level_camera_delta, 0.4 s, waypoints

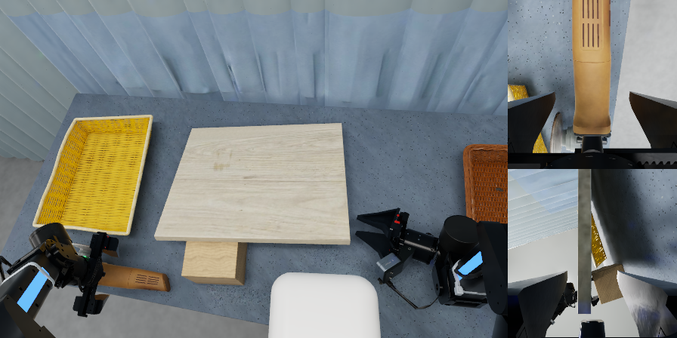R 101 785 234, -89 13 43, -2 95 -31, 57. L -471 796 150, -6 99 10, -15 9 -98, 84. Camera 881, -15 88 44, 99 17 0

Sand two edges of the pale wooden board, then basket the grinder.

R500500500500500500499 L500563506499500500500
